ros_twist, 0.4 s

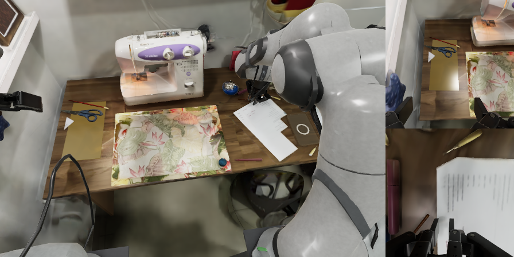R 610 -386 30, -1 -1 -100, -89 -46 1, 18. L 352 354 392, 48 -2 -88, -2 -100 1, 88. Camera -18 6 817, 54 -9 -84, -13 -99 3

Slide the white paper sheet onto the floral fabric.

right_twist: {linear: {x: 0.000, y: -0.001, z: -0.014}, angular: {x: 0.00, y: 0.00, z: 0.00}}
right_gripper: {position: 0.018}
left_twist: {linear: {x: 0.000, y: 0.000, z: 0.000}, angular: {x: 0.00, y: 0.00, z: 0.00}}
left_gripper: {position: 0.088}
